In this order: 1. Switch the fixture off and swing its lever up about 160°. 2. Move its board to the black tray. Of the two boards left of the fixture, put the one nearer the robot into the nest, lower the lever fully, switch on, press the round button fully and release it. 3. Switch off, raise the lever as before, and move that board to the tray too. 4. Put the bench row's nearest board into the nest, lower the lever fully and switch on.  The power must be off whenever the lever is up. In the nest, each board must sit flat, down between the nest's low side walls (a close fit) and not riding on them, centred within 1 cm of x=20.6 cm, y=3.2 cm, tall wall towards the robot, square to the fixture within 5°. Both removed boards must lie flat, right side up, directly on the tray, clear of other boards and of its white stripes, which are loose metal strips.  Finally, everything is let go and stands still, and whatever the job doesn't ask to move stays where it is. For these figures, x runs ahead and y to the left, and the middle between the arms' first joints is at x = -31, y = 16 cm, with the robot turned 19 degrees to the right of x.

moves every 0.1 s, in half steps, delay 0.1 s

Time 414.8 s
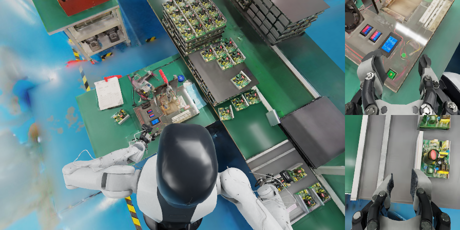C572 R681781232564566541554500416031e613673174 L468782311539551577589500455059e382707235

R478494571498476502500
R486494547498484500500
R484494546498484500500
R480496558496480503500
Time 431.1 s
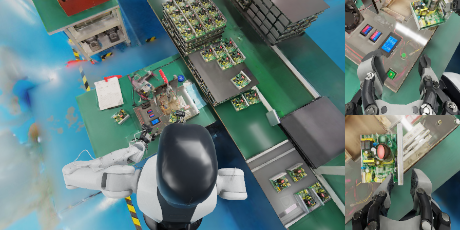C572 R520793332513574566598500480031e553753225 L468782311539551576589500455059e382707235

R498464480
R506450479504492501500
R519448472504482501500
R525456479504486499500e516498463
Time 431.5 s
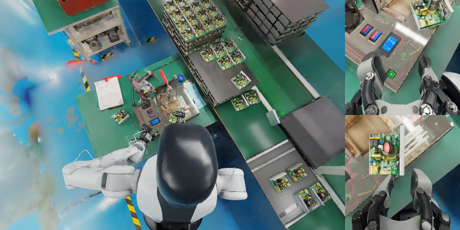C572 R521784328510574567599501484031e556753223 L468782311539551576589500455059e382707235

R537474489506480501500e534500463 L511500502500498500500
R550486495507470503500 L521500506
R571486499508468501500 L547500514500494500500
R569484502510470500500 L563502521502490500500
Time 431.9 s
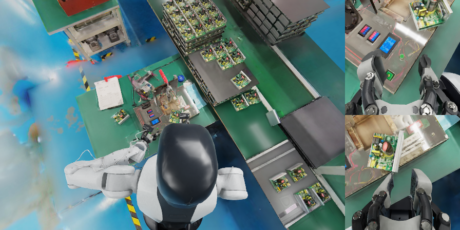C572 R527779327495571571600503503031e566754216 L471782312537552577590501456059e383710236

R547490500508482499500 L553498513502494498500
R540494499506484497500 L551502513500494498500
R538492499506478499500 L558504520500490500500
R551490501506478499500 L571500520500490498500e565572509
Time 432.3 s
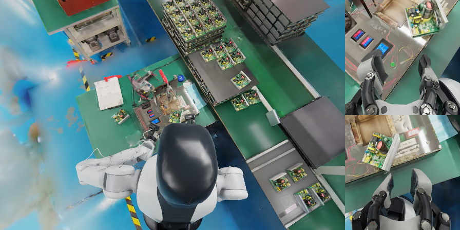C572 R536776327483566573598503520031e580752213 L481783315532552579592501462059e391722238

R549490499506478499500 L569500520500492498500e570570504
R549488501508478499500 L569504520500488498500
R549490501506478499500 L567504521500490498500
R549492499506478499500 L571502520500492498500
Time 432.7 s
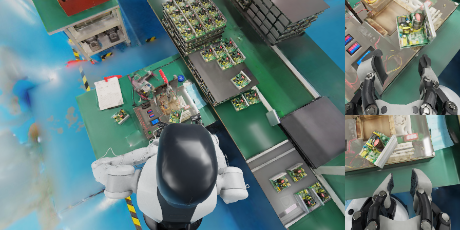C572 R545774327468562571592503539031e593748210 L497784319527552581595500469059e407736241

R549492501508478499500 L567502523502490500500e584548501
R547494500506480499500 L566502519502492500500e585546489
R535500500502490498500 L538506507498494498500
R529500501502492498500 L528504509498494500500
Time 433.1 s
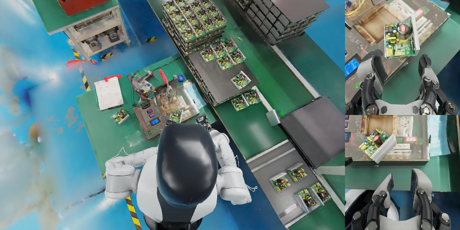C572 R551772327459559569586501550031e601744209 L507784323523551583596501473059e420744242

R522498498502488500500 L528502511500494500500e550520485
R527498501502490500500 L536500510e554522474
R522500500502492500500 L525508504498494498500
R518500499502492498500 L517506505
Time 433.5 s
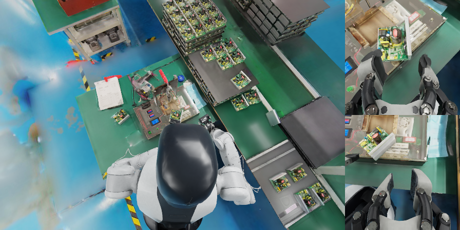C572 R555770327453557567582500557031e605742209 L513784325520551584597501476059e428747240

R516502499502494498500 L517500505
R510502500 L509500504e530510466
R508502499500498500500 L511498504e537512457
R508500499500496500500 L508508499496494499500
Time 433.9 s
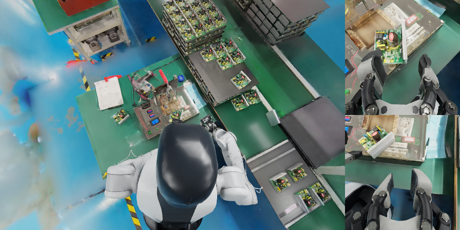C572 R557770327451557566580499560031e608740209 L516784326519550584597501477059e433749238

R512500500500494500500 L511504502
R512502500 L513502504e534506474
R511502502 L507500503e528504473
R504502501 L501506496
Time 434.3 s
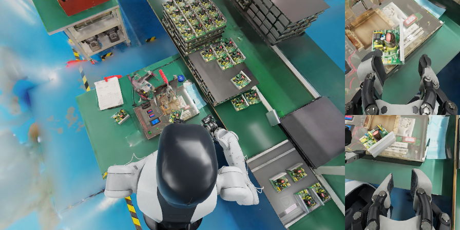C572 R558770327449556565579499562031e609739209 L518784326518551584598501479059e439750233

hold
hold
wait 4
L501508506
L500516510
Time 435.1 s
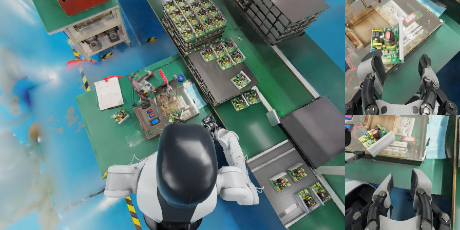C572 R559770327449557565579499562031e609739210 L518785326518551584598500479059e441750231

L501534516e529502481
L502540522e537502479
L499540514
L498532513
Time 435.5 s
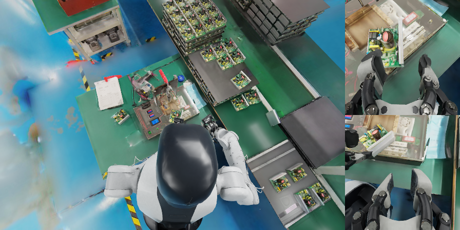C572 R559770327449557565579499562031e609739210 L519790330518551584598500479059e445750229

L502526514
L502522514e522500496
L502516512e521500494
L501516508
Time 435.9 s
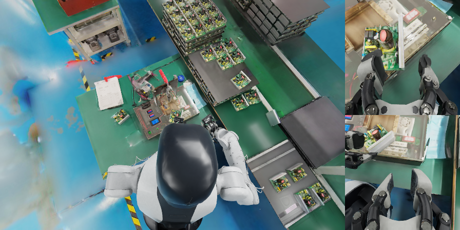C572 R559770327449557565579499562031e609739210 L519795332518551584598500479059e448750229

L499512504
L501510506
L501508508
L501510508
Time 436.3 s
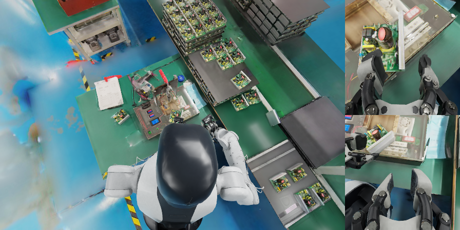C572 R559770327449557565579499562031e609739210 L519798333517551584598501479059e450750229

L501508508
L501504506
hold
hold
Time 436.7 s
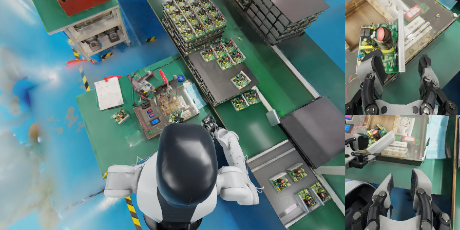C572 R559770327449557565579499562031e609739210 L519799334517551584598501479059e450750230

hold
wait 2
L500500500500500500460
L500500500500500500460
L500500500500500500460
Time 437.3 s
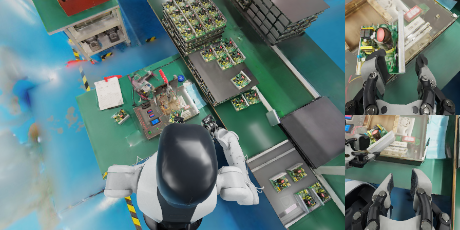C572 R559770327449557565579499562031e609739210 L520799334518551584598500479038e450750230

L500500500500500500471
L500500500500500500484
L500500500500500500493
L500500500500500500493
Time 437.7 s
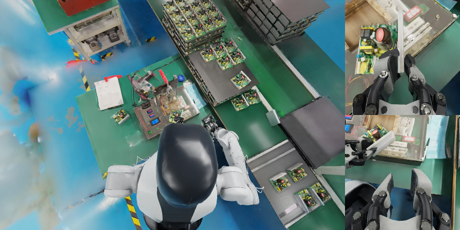C572 R559770327449557565579499562031e609739210 L520799334518551584598500479008e450750230

L500500498500500500493
L503488493
L504476489
L501476486502516500493
L496480487502530500493
L487488484502536502493
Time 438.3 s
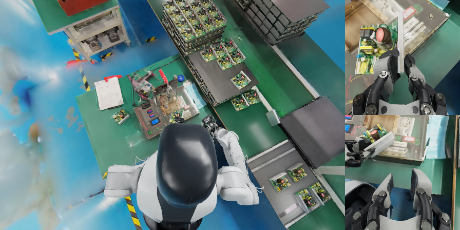C572 R559770327449557565579499562031e609739210 L520797332524552582596500472008e446750229

L487486484502538502493
L485486486504538499493
L484486491504538499493
L481492497506538499493
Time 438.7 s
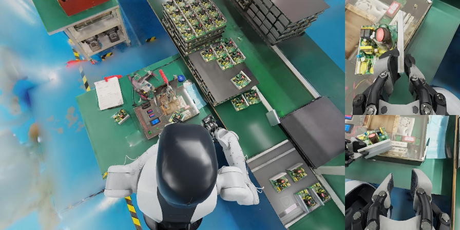C572 R559770327449557565579499562031e609739210 L518796326548553570582499443008e430748231

L477494506508538497493
L473498511508534497493
L472502513506528497493
L480500512506522497493
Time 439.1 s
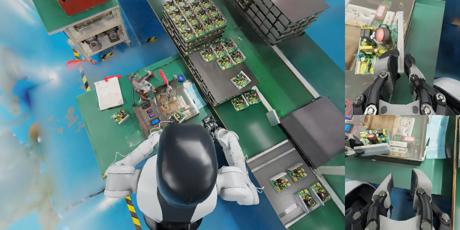C572 R559770327449557565579499562031e609739210 L515796326565549558567499426008e420745235

L484500513506520497493
L486500511504520497493
L484500511504518499493e489492518
L487498508504512499493e494496511
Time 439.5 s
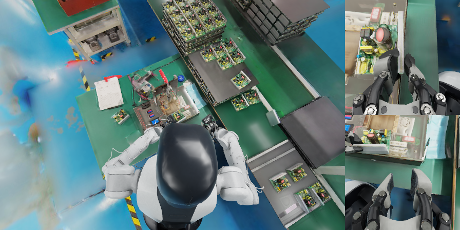C572 R559770327449557565579499562031e609739210 L512797327574546549555499417008e416742240

L491498508504510497493
L493498505504510497493
L495498505502506500493
L499498504
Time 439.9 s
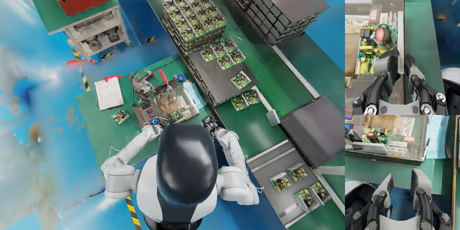C572 R559770327449557565579499562031e609739210 L511797328578545544549500413008e415742242

L500496502
L500496502
L502496502
L502496502
L500496500
L502494500
L502494500
L502494502
L502494502
L502496500
L502496500
L496496511
L487496521502500498493
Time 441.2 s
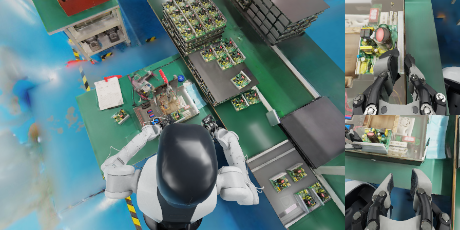C572 R559770327449557565579499562031e609739210 L510798328578545543548500412008e415741243

L477494541504498497493
L469496554
L464496559
L467494555
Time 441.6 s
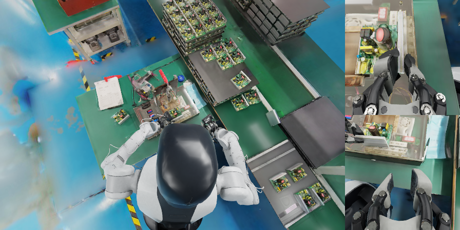C572 R559770327449557565579499562031e609739210 L504798337578545544549500413008e415740247

L479494540502498502493
L486494533
L487494529
L487494529500500500493
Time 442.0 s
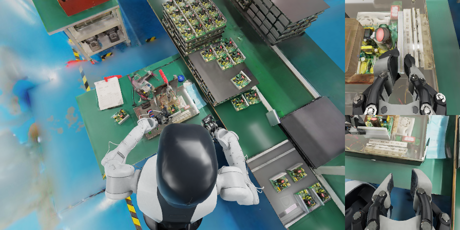C572 R559770327449557565579499562031e609739210 L501799343577545544549501413008e415740251

L488494524
L491496518
L495498515499498504493
L499498514497500507493
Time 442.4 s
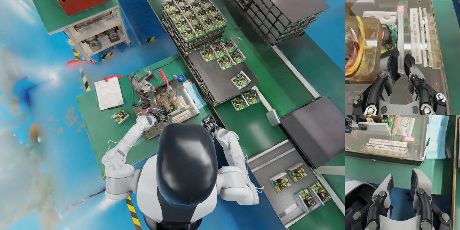C572 R559770327449557565579499562031e609739210 L498799347577547544549501413008e416739254

L500498512497500507493
L500500512
L500502512498500502493
L498502511
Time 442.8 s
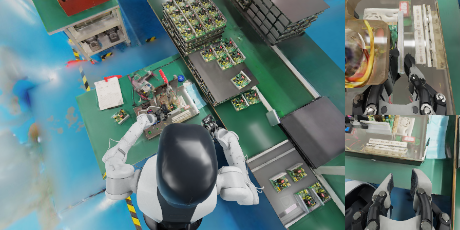C572 R559770327449557565579499562031e609739210 L498799348575550543549501413008e417739256

L499500508
hold
hold
hold
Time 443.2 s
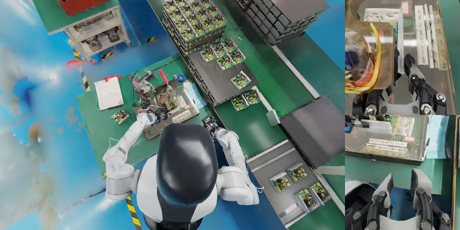C572 R559770327449557565579499562031e609739210 L498799350575551543549501413008e417738257

hold
L498500500500500502540
L498500500500500502540
L489494494500500502540
L479492487500500500525
L457486475500500500512
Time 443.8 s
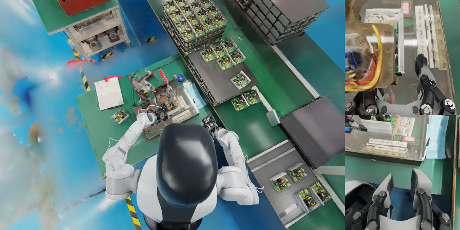C572 R559770327449557565579499562031e609739210 L497798349574551543549502413051e416738256

L443482466498500500505
L446482469
L448478469
L445470467498500498500
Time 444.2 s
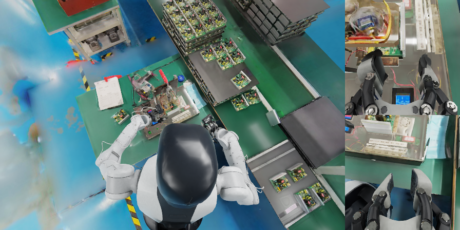C572 R559770327449557565579499562031e609739210 L488794344574551543550501413059e408735250

L439466466498498498500
L462480478
L465456488495494493500
L458420491489488486500
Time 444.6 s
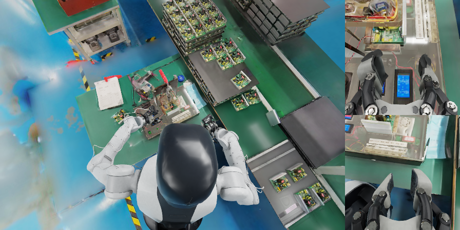C572 R559770327449557565579499562031e609739210 L478787339575549544552496415059e398729244

L452396503487484484500
L463394507485482484500e469470475
L467390510485482482500e474474480
L467388510487482482500
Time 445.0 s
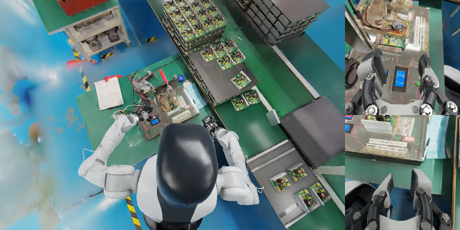C572 R559770327449557565579499562031e609739210 L471768341575545548560482422059e392724240

L468390512487482482500
L470392512487484482500
L470392514485484482500
L473390517485482482500
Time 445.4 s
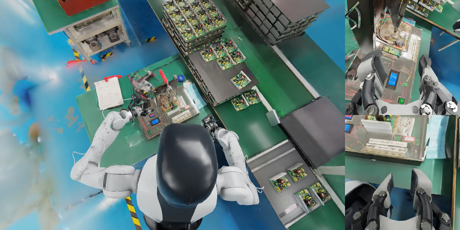C572 R559770327449557565579499562031e609739210 L465746343575540553566464434059e388717238

L484394533487482482500e499496518
L494396546486482480500e513512536
L514406567488484478500
L525420583488486480500
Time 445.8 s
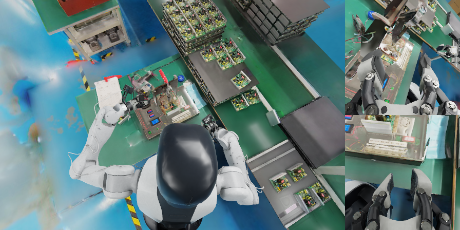C572 R559770327449557565579499562031e609739210 L462723353572536559568446450059e389716245

L536448579491490483500
L537464571496494489500
L536478565494496491500
L522486541497498494500
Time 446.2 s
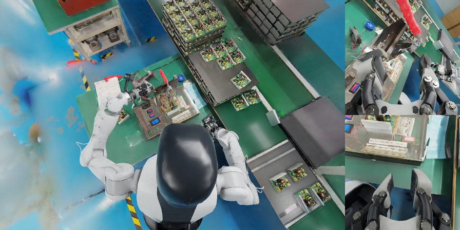C572 R559770327449557565579499562031e609739210 L468716366572533561565437457059e395719258

L523488539497496494500
L530490552495496493500
L538484562494496491500
L542494562497496492500
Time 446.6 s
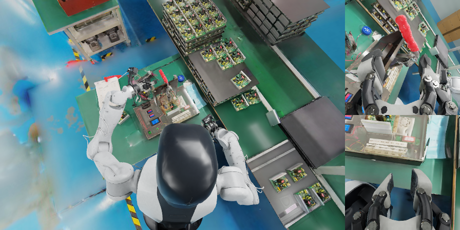C572 R559770327449557565579499562031e609739210 L474713376572531562563432461059e402720268

L544502553
L538508540498500498500
L530508531
L527510526e532506521
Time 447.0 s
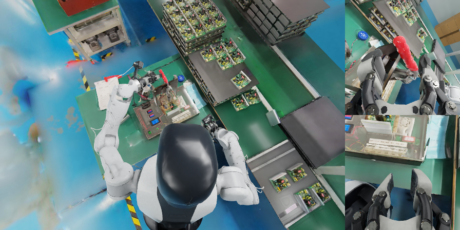C572 R559770327449557565579499562031e609739210 L481714386572530563561430463059e410720277

L526512520e529506517
L521508515
L515506514
L510504508
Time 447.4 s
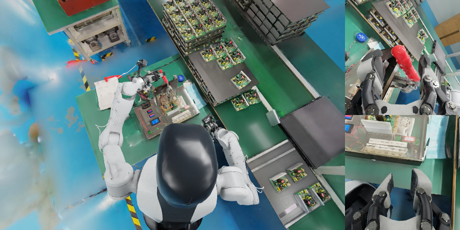C572 R559770327449557565579499562031e609739210 L486715390572530563561430463059e415720280

L509504506
L509506506
L512506508
L510506508
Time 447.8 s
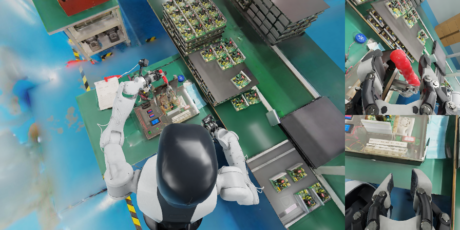C572 R559770327449557565579499562031e609739210 L488716391572530563561430463059e417720281

L507504507
L505504503
hold
hold
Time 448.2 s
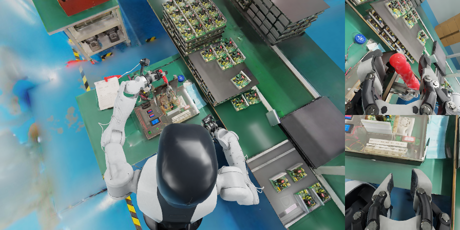C572 R559770327449557565579499562031e609739210 L489717392572530563561430463059e418720282

hold
L505494495505500503500
L512484488507502505500
L520474474514506510500
L519468468521508517500
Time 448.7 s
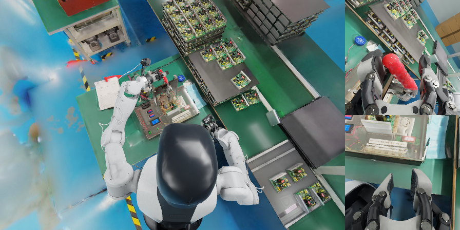C572 R559770327449557565579499562031e609739210 L491714391572529563563433460059e417719282

L525466461528512519500
L529468456530514521500
L532474452530514521500
L533478447528514521500
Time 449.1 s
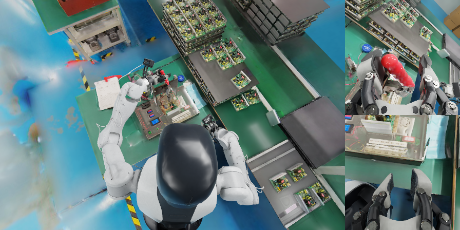C572 R559770327449557565579499562031e609739210 L494708385572527564568451445060e413719280

L533486445528514521500
L533492445529514523500
L533500443529512523500
L534502443528514521500e488510480
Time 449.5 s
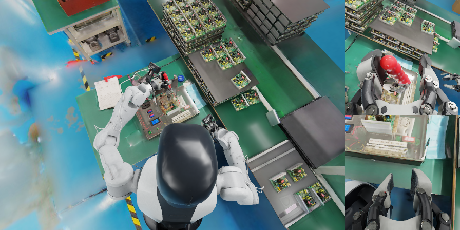C572 R559770327449557565579499562031e609739210 L499705375572525564569475432060e409718277

L534510441528514521500e490512479
L533516443528512521500
L531522446528512521500
L529528446528512521500
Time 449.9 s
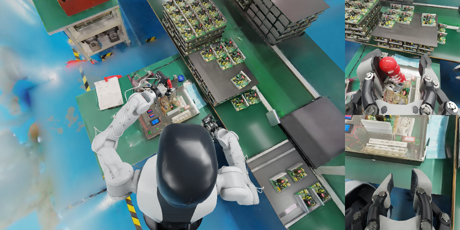C572 R559770327449557565579499562031e609739210 L505706366573523564565502424060e407720274

L526532451529512523500
L524538453527512524500
L519540460526510522500
L518544462526510522500
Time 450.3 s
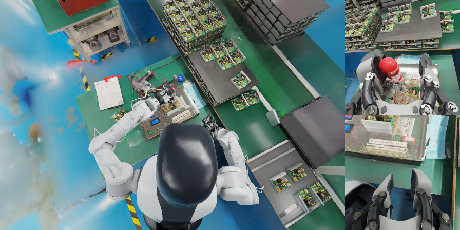C572 R559770327449557565579499562031e609739210 L510712358574521564558529423060e403720270

L514548467527510524500
L513550469527510524500
L510552474526510522500e495510481
L508556478526508522500e496510480
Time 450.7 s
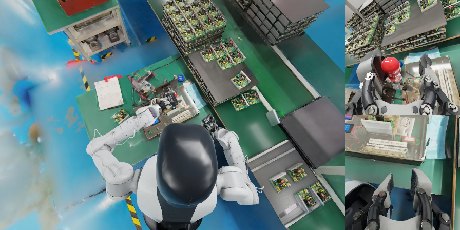C572 R559770327449557565579499562031e609739210 L512719352575519563546553429060e401720268

L505558483526508522500
L504558487527508524500
L501558494527508524500
L497558496526506522500
